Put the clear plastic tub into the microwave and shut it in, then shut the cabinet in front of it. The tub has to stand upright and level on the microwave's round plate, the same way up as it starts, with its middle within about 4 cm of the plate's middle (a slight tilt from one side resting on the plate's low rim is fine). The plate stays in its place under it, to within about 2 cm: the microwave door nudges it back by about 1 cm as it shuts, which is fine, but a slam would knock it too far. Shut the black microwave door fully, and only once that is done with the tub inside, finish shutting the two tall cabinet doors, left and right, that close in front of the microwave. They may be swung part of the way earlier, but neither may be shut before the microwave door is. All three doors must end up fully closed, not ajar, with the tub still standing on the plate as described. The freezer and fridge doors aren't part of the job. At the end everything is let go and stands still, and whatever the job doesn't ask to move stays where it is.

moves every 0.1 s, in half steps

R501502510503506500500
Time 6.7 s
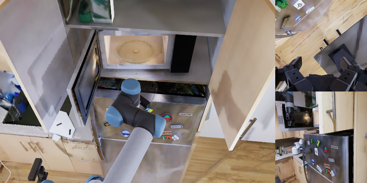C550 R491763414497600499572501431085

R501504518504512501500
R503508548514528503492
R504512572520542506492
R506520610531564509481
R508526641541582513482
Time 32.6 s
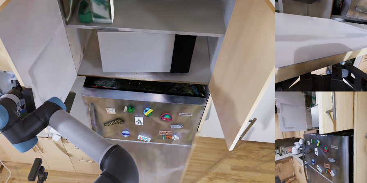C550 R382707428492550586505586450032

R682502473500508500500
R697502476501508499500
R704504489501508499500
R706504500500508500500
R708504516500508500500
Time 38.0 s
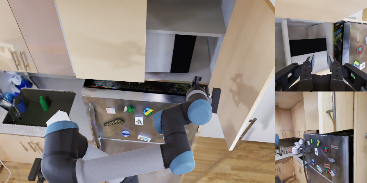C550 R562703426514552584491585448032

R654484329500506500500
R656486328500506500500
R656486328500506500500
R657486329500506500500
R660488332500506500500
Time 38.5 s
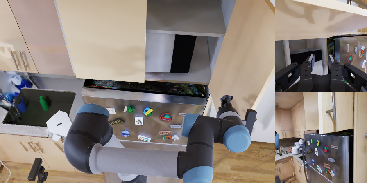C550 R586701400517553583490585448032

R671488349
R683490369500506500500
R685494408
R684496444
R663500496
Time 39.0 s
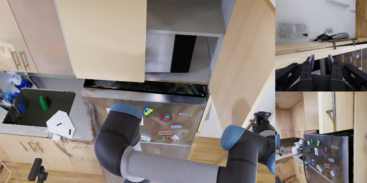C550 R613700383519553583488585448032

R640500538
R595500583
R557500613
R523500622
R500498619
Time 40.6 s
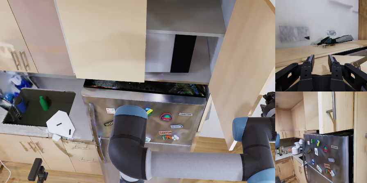C550 R626700405519553583488585448032

R487500499
R479500499
R446500497
R418500494500498500500
R376500494501496499500
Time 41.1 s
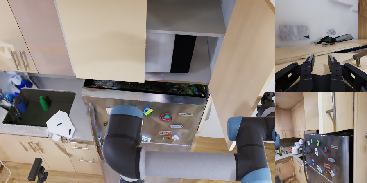C550 R620700405519553583488585448032

R344500494
R322500503503496500500
R308500511
R303500527503496500500
R302500539
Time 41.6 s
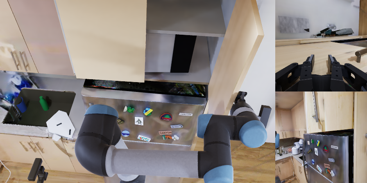C550 R593700406517552583489585449032

R303500555503494500500
R306502569
R312502583501494501500
R316502596
R326500609500494500500
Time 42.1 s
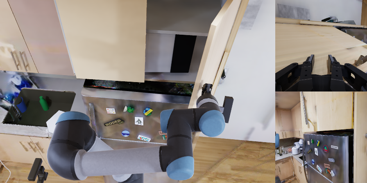C550 R565700417515552584491585449032

R333500622
R343500634501494499500
R351498643
R363498654504496499500
R371496663506496500500
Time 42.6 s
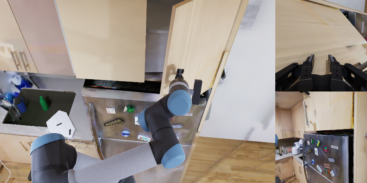C550 R541700438513552584493585448032

R384496672506496500500
R392496681504496501500
R408498688504496501500
R419496694503496500500
R438496684
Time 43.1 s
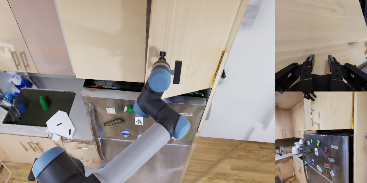C550 R526700464511551585494586450032

R452496675503496500500
R467498648
R479498626
R486498602
R491498585
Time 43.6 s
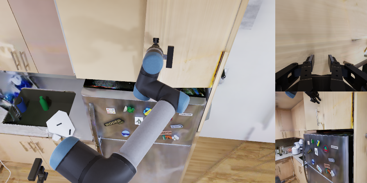C550 R521700485510550586494587450032

R497498568
R499498555
R501498538
R503498525
R501498516
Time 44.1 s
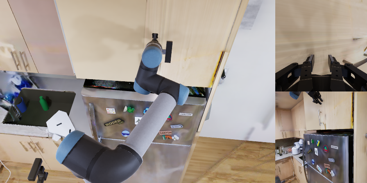C550 R521700493510550586494587450032

R503498508
R503498506
R503498506
R503498503
hold
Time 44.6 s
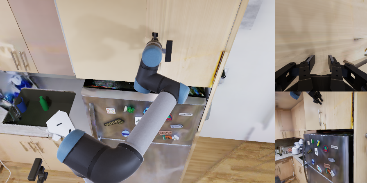C550 R521700494510550586494587450032

hold
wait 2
R500500492500498500505
R499498482500498500505
R496496456500498500520
R493494434500500500520
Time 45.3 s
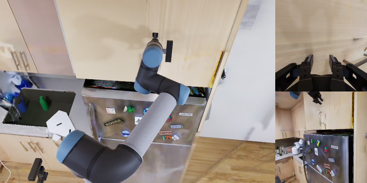C550 R521699492509550586495587451037

R492492409500500500534
R489490393500500500533
R489492393500500500531
R489492398500500500529
R490496419500500500519
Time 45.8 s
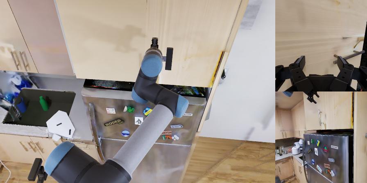C550 R520697478509549586495587451076

R493498439500500500514
R494500460
R496502476
R497504486
R497504492
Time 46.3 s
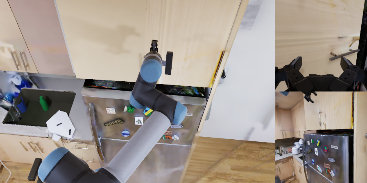C550 R519697472509549586495587451085

R499504496
hold
hold
hold
hold
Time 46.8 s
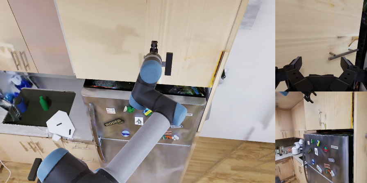C550 R519697471509550586495587451085

hold
hold
hold
hold
hold
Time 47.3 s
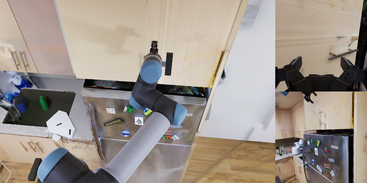C550 R519698471509550586495587451085

hold
hold
hold
hold
hold
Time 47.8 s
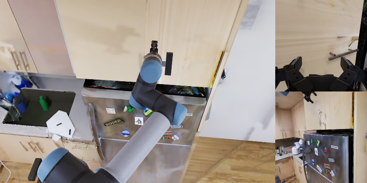C550 R519697471509550586495587451085

done
